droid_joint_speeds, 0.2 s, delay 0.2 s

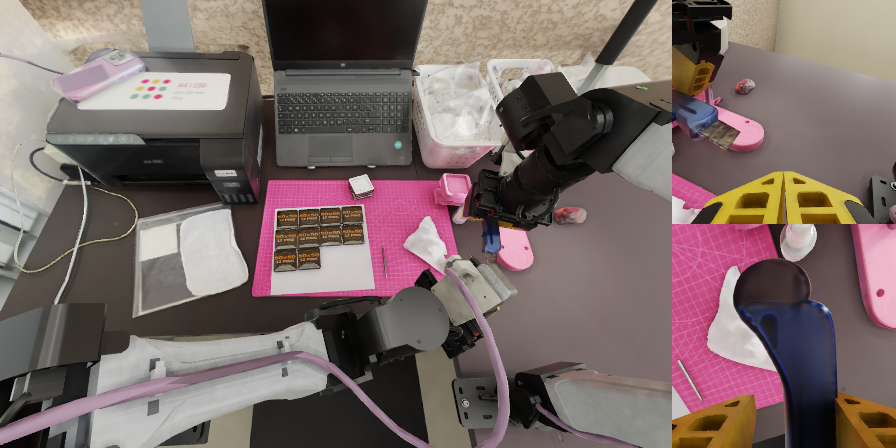R joints 10 85 73 -69 5 29, 280 -274 164, 16 -6 -99, -33 -95 1, 36. L joints -76 111 59 42 -4 -10, 143 -221 184, 31 -94 -16, -93 -33 15, 0. Camera 56 0 562, 48 -3 -88, -3 -100 2

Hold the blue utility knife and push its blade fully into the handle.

[0.00, 0.00, 0.00, 0.00, 0.00, 0.00, 1.00, 0.00, -0.01, -0.02, 0.02, 0.02, 0.01, 1.00]
